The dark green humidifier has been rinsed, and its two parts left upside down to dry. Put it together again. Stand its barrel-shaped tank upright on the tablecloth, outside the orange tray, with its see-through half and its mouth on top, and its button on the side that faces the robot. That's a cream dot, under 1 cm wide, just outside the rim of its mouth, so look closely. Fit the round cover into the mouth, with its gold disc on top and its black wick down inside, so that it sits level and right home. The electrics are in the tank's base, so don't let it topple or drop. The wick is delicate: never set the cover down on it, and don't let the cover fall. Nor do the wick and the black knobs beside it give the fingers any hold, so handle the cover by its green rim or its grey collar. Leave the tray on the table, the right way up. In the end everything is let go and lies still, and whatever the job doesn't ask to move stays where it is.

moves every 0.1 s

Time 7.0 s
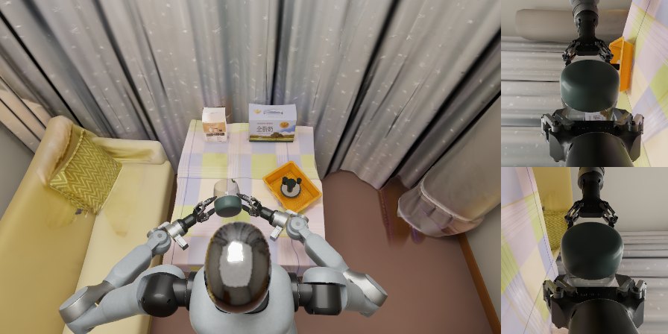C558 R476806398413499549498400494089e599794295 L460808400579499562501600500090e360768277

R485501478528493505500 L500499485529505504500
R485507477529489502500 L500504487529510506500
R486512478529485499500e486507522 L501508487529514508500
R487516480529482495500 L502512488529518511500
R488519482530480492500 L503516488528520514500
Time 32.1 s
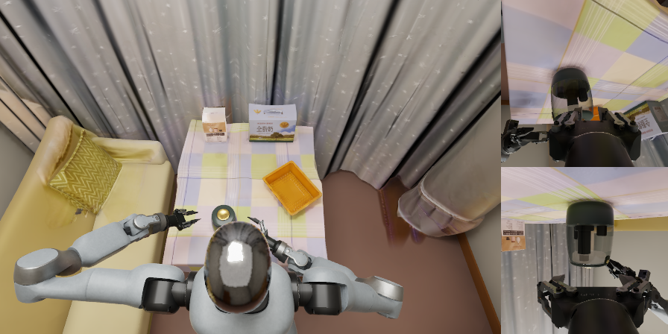C558 R481823374414496551449504414101e612782291 L439819387565564541457486589031e349713293

hold
hold
hold
hold
hold
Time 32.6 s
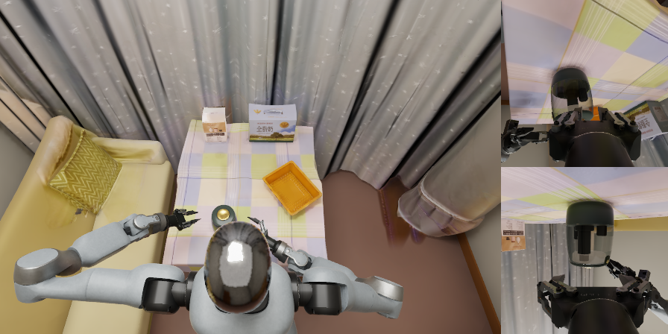C558 R481823374414496551449504414101e612782291 L439819387565564541457486589031e349713293

done
